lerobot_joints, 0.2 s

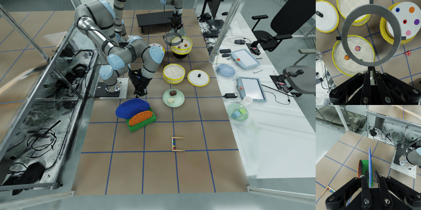R joints 43 -96 100 -86 -117 108, 285 -666 326, -46 -21 -86, -44 90 2, 30. L joints -99 -111 -78 -80 90 -259, 616 149 255, 0 1 -100, -94 33 0, 10. Camera 424 -1125 998, 0 49 -87, 100 -1 -1
{"right_j1.pos": 42.6, "right_j2.pos": -95.6, "right_j3.pos": 100.4, "right_j4.pos": -85.9, "right_j5.pos": -117.4, "right_j6.pos": 108.2, "right_grip.pos": 34, "left_j1.pos": -98.7, "left_j2.pos": -111.1, "left_j3.pos": -78.0, "left_j4.pos": -80.5, "left_j5.pos": 90.3, "left_j6.pos": -259.1, "left_grip.pos": 12}

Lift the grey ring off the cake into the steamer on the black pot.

{"right_j1.pos": 42.6, "right_j2.pos": -95.6, "right_j3.pos": 100.4, "right_j4.pos": -85.9, "right_j5.pos": -117.4, "right_j6.pos": 108.2, "right_grip.pos": 34, "left_j1.pos": -93.9, "left_j2.pos": -120.8, "left_j3.pos": -62.4, "left_j4.pos": -86.8, "left_j5.pos": 90.2, "left_j6.pos": -265.1, "left_grip.pos": 0}
